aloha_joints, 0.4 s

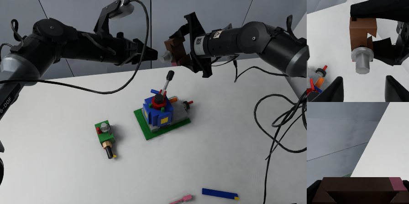R joints 21 99 -82 26 31 62, 444 -85 300, 61 51 -61, -55 -28 -79, 72. L joints -17 103 -92 -60 57 37, 396 10 335, 22 -84 -49, -61 -51 60, 41. Camera 10 48 710, 55 -8 -83, -14 -99 0
[-0.292, 1.806, -1.602, -1.055, 0.998, 0.650, 0.41, 0.373, 1.726, -1.434, 0.455, 0.538, 1.086, 0.72]

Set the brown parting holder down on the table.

[-0.339, 1.844, -1.603, -1.078, 0.931, 0.661, 0.35, 0.373, 1.726, -1.435, 0.452, 0.538, 1.087, 0.32]
